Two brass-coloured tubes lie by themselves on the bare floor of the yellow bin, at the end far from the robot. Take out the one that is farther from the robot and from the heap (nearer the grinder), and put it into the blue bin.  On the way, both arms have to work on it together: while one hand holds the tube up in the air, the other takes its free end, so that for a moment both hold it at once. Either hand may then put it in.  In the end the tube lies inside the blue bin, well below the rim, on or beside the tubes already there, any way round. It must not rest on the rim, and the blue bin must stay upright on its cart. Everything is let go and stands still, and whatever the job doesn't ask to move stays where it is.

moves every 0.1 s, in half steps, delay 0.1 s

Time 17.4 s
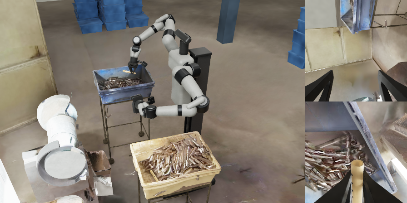C534 R458759733485599492477489403014e530663762 L468745611453535581517594470062e569716563

R494592598520520503490
R495606577510508502490
R495610543
R499604519
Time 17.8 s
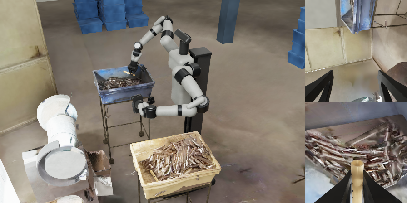C534 R456777752481598506464499407014e525666762 L468745611453535581517594470062e569716563

R500580504
R499562502
R499532502
R499512504
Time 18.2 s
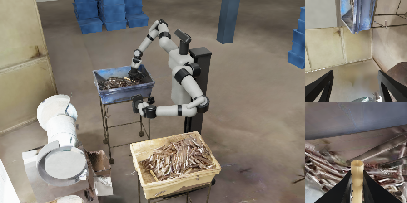C534 R456791753482598506464499407014e516673763 L468745611453535581517594470062e569716563

hold
hold
hold
R499506502
R497510501
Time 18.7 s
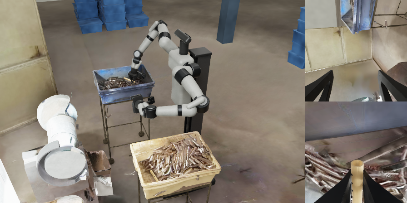C534 R456792754482598506464499407014e515673763 L468745611453535581517594470062e569716563

R500512500
R501512503
R501512503
R501512503
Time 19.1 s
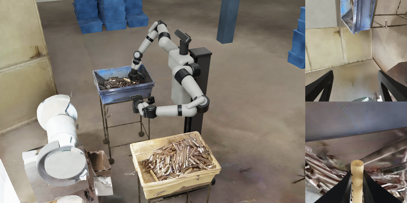C534 R456793753481598506465499407014e514674763 L468745611453535581517594470062e569716563

R501514503
R499512502
R501512503
R501512503
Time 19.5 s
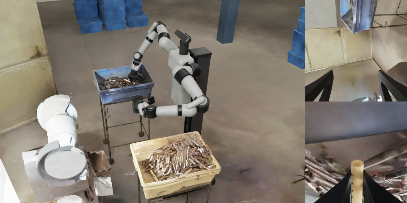C534 R456795753482598506464499407014e513676763 L468745611453535581517594470062e569716563

R501514503
R501512503
R501512503
R501512503
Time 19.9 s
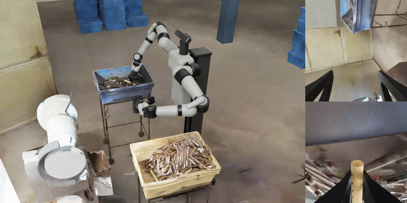C534 R456797754482598506464499407014e512677763 L468745611453535581517594470062e569716563

R501514503
R502512501
R500500500
hold
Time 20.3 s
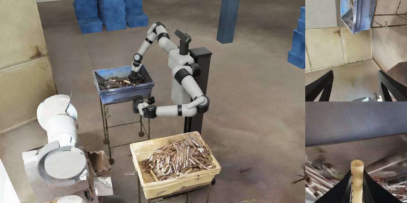C534 R456798753481598506464498407014e512677763 L468745611453535581517594470062e569716563

hold
R503498499
R503496499
R504494501
R504496500
R501498498500500500517
R501498503500500500517
R501498503500500500514
R500498504
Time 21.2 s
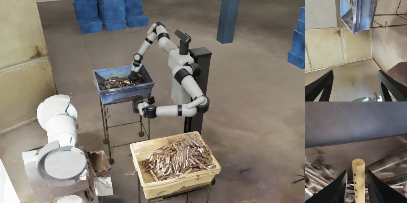C534 R456798753481598505465498406028e512677763 L468745611453535581517594470062e569716563

R500498504
R501498503
hold
R500482504
R500466504
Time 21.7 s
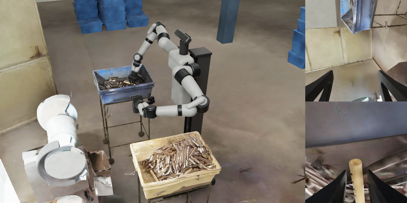C534 R456798753481598505465498406029e513677763 L468745611453535581517594470062e569716563

R499440504500500500509
R499426504502500501509
R496410505501502503517
R494402504501502503513
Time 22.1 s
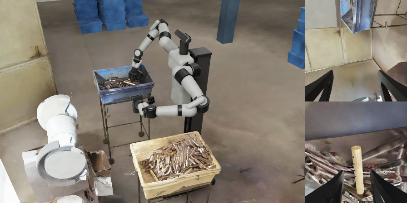C534 R457787753482598505466498406039e518671763 L468745611453535581517594470062e569716563

R491402507501502503516
R492408505501502503510
R496428505502502501511
R497442503502500501507
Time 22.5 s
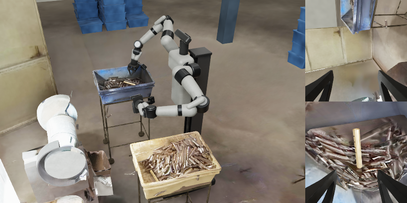C534 R457770753482598505465498406058e528664762 L468745611453535581517594470062e569716563

R497468501
R497486501
R498494499
R498496499
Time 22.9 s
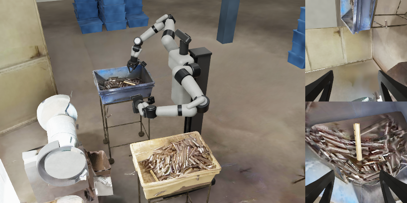C534 R457765754481598506465499406063e531662762 L468745611453535581517594470062e569716563

R498496499
R498494499
R498494499
R498496499
R498496499
R498496499
R498496499
R498496499
R498496499
R498496499
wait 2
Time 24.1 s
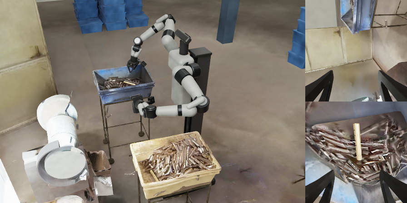C534 R456765754481598506465499406063e531662762 L468745611453535581517594470062e569716563

hold
hold
hold
hold
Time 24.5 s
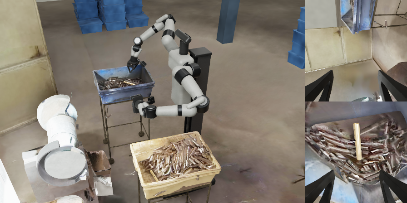C534 R456765753481598506465499406063e531662762 L468745611453535581517594470062e569716563

hold
hold
hold
hold
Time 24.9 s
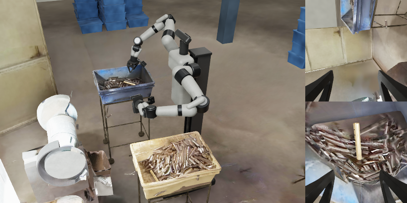C534 R456765754481598506465499406063e531662762 L468745611453535581517594470062e569716563

hold
hold
hold
hold
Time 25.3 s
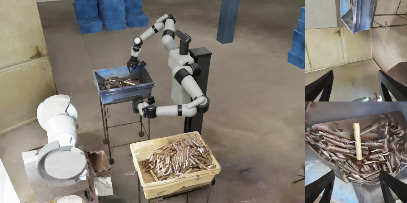C534 R456765754481598506465499406063e531662762 L468745611453535581517594470062e569716563

done
